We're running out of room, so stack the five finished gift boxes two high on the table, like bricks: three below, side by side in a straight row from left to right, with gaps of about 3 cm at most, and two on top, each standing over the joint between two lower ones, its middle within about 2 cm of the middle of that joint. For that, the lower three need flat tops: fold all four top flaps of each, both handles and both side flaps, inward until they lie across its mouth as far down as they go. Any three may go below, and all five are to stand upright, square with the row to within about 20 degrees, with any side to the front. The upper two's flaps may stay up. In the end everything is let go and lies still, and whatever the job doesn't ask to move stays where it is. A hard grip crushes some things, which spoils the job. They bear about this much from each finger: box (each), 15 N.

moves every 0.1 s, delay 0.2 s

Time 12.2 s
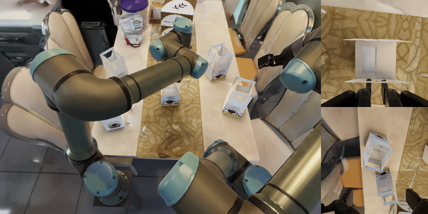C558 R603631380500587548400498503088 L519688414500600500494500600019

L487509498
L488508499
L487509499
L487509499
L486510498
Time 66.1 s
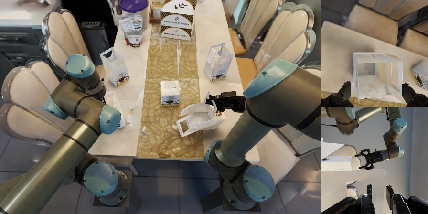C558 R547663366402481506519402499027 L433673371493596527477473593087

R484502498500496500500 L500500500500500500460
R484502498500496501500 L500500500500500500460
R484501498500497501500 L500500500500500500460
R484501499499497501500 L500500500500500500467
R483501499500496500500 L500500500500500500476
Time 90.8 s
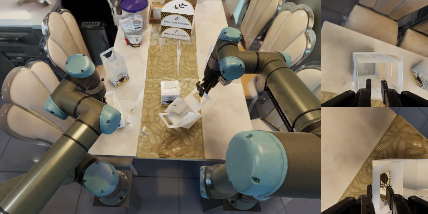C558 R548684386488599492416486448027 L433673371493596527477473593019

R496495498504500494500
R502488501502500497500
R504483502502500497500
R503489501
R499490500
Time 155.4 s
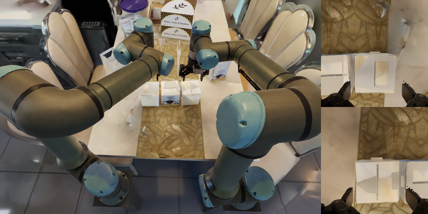C558 R539690415500600499400500496088 L481685414500600500400500501087

R500482501 L500487500
R500481500 L500487500
R500481500 L500487500
R500484500 L501489500
R500491500 L501494500
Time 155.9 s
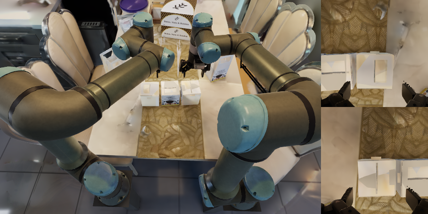C558 R539682415500600499400500496088 L481680414500600500400500501087

R500496500 L501498500
hold
hold
hold
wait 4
R502500503501502500500
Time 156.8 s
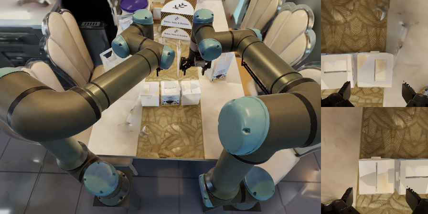C558 R539680415500600500400500497088 L482678414500600500400500501087

R507499510502507501500
R514498520503515502500
R521498530503522504500
R528498538504529505500
R536497544504533506500
R542496547505537507500
R547495549505539508500
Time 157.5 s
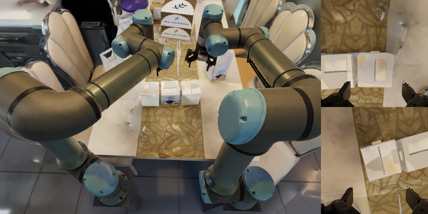C558 R550678428495600507405494531088 L482678414500600500400500501087

R550495547505540508500
R552495545504538508500
R552495541504535508500
R549495535504531508500
R542496528504527507500
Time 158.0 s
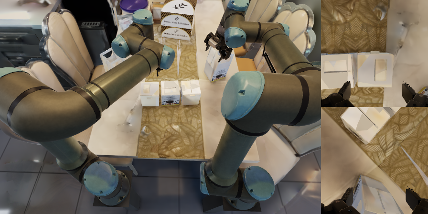C558 R573675448491598519440480578088 L482678414500600500400500501087

R533498521503521505500
R521500513501513503500
R510501506500505502500
R503502502
R501502500
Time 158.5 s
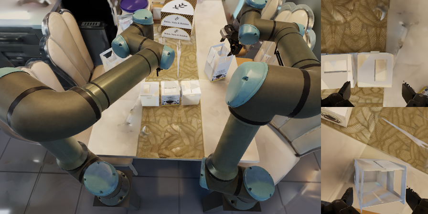C558 R586673456491596526467473590088 L482678414500600500400500501087

R501502500
R500502500
R500502500
hold
L498500501
L494499506501503500500
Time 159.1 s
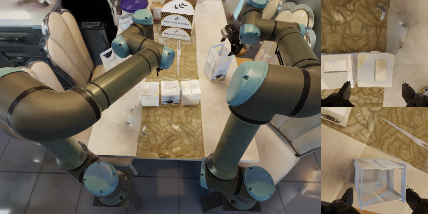C558 R586673456490596526467472590088 L482678414500600500400500501087

L488499512503507501500
L481498520504511502500
L475498525504514503500
L468498530504516504500
L464497533504518505500
L459497534504519506500
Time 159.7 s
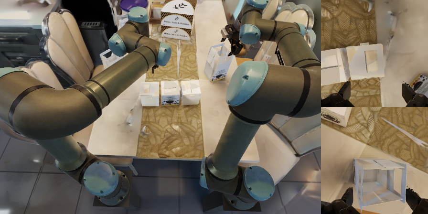C558 R586673456490596526467472590088 L474677422498600505402497518087

L456496535504520507500
L453497534504521508500
L451496533503521508500
L451497530502520508500
L452496527501519508500
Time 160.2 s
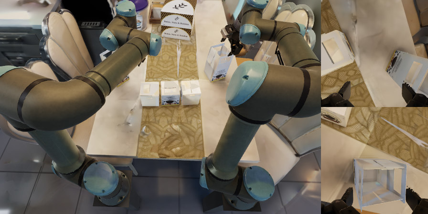C558 R586673456490596526467472590088 L455675438490599514413485547087

L456497523501517508500
L460497520501515508500
L466498515500512507500
L474498512500509505500
L483499507500505503500
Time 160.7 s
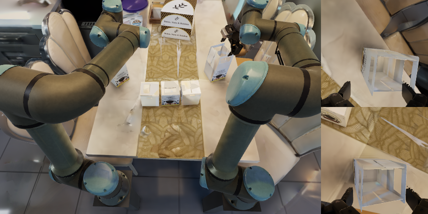C558 R586673456490596526467472590088 L436674449483597520430474567087

L492500504
L497501501
hold
hold
hold
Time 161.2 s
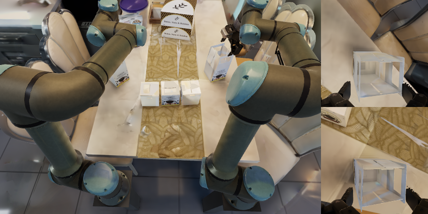C558 R586674456490596526467472590088 L432673451481596521434472569087

R500505500 L499507500
R499511500 L499513500
R499515500 L499517500
R499515501 L498517500
R499515501 L498517500
R499513501 L499515500
R497508505 L495509504
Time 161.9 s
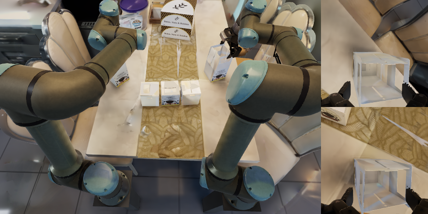C558 R586679456490596526467472590088 L432679451481596521434472569087

R494503511 L491504508
R493500516 L488501512
R493499516 L488500512
R494499515 L488500512
R493499515 L488500512
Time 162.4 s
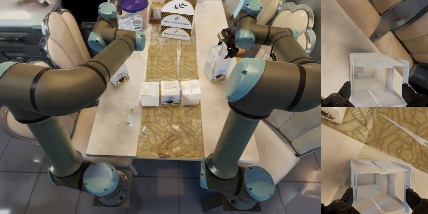C558 R584681461490596526467472590088 L428682454481596521434472569087

R495500512 L491500509
R496506507494501497500 L495506505495500495500
R498512503489501495500 L498512502491500491500
R498513502487500494500 L499514502489500490500
R501511496485500494473 L503513497489500489473
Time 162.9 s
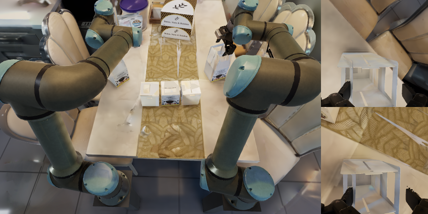C558 R583683465493598520467479592088 L425683457486598515433479571087

R503510491483500493473 L507511493487500486473
R503506492487500494473 L506507494490500489474
R503506493494500497467 L506506495495500495469
R503504492500500500478 L506506494500500500478
R502505493500500500460 L506507495500500500461
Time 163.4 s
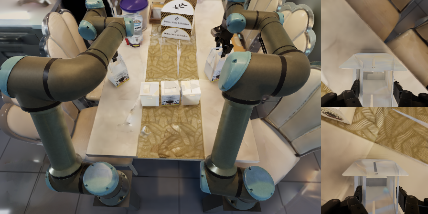C558 R584687463500600500466500594061 L427688456500600500431500572059

R501503497501500500471 L503504498500500500478
R500504501500500500483 L501504501500500500483
R500506500 L501506500
R500510500 L500512500
R500513500 L500515500
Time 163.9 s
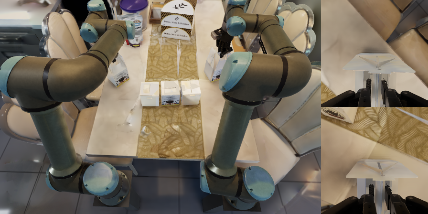C558 R584690461500600500466500594020 L428690454500600500431500572019

R500516501 L500518500
R500516500 L500517500
R500515500 L500516500
R500513500 L500514500
R500510500 L500510500
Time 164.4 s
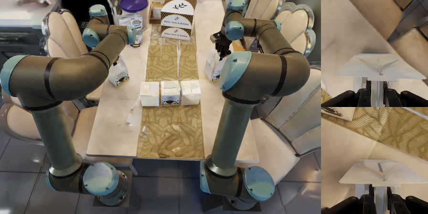C558 R584697461500600500466500594020 L428697454500600500431500572019

R500507500 L500508500
R500506500 L500506500
R500504500 L500506500
R500503500 L500504500
R500501500 L500503500
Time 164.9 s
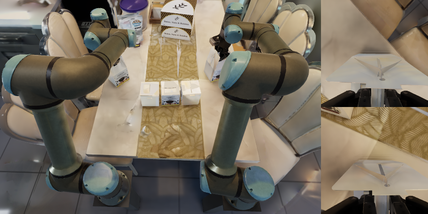C558 R584700461500600500466500594020 L428700454500600500431500572019

R500501500
R500501500500500500490 L500502500500500500491
R500501500500500500490 L500501500500500500491
R500500500500500500491 L500501500500500500492
hold
